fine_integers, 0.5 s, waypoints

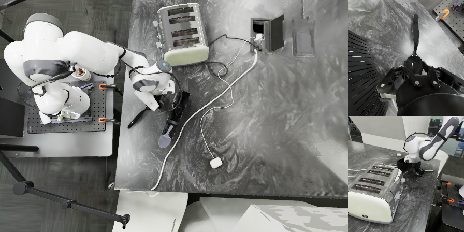R 428 -40 11, -26 -27 -93, -72 70 0, 58. Camera 540 -327 1255, 1 17 -99, 100 -4 0
42836,-3966,1069,10835,-25591,2156,5776

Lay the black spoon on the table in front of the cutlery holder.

42886,-3797,1956,10934,-25474,2121,8211
